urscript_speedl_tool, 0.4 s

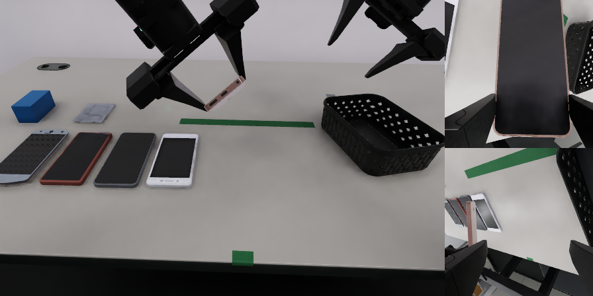R 209 133 434, -60 79 -14, 78 53 -32, 79. L -1 158 356, 57 81 14, 77 -58 25, 66. Camera 302, 0 59 81, 100 -1 0

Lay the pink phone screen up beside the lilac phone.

speedl(in_tool([0.032, 0.058, -0.016, -0.60, 0.04, -0.38]), a=5) # right
rq_move(0) # right
speedl(in_tool([-0.026, -0.045, 0.055, 0.42, 0.40, 0.40]), a=5) # left
rq_move(79) # left
